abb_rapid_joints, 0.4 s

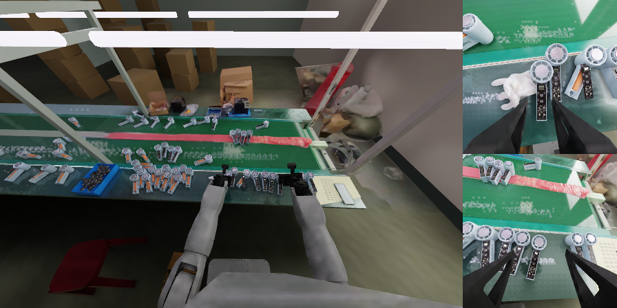R joints 5 -8 -1 97 -1 -41 0, 596 -295 186, 77 -9 -63, -1 -99 13, 89. L joints 4 1 -12 -82 4 50 -2, 611 108 103, 56 -12 -82, -18 -98 2, 43. Torso joints -135. Base. Camera 157 58 915, 65 1 -76, 1 -100 0
T_ROB_R: MoveAbsJ [5.4,-7.8,-1.1,96.8,-0.6,-40.8,-0.4], vmax, fine, tool0;
T_ROB_R: g_MoveTo 89.5;
T_ROB_L: MoveAbsJ [4.0,1.5,-11.9,-81.9,4.1,50.4,-1.5], vmax, fine, tool0;
T_ROB_L: g_MoveTo 42.9;
Set_torso [-135.0];
Set_base [0.0,0.0,0.0];

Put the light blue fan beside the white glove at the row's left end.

T_ROB_R: g_MoveTo 89.3;
T_ROB_L: MoveAbsJ [4.8,1.5,-12.2,-79.8,4.3,49.5,-1.7], vmax, fine, tool0;
T_ROB_L: g_MoveTo 42.2;
Set_base [-0.2,0.0,0.0];
